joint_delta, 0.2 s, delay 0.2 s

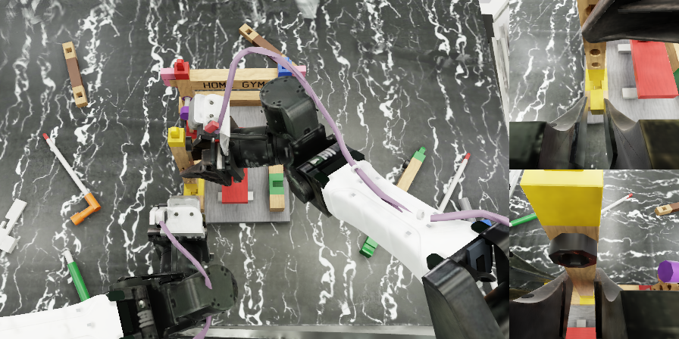R joints 37 105 64 15 -54 -22, 297 76 167, -6 97 -25, 100 6 1, 20. L joints -70 87 34 11 -67 -40, 241 74 103, 96 6 -26, 6 -100 0, 12. Camera 61 -27 803, 34 0 -94, 4 -100 2

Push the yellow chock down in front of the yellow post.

R500514504492501496487 L500500500500500500488
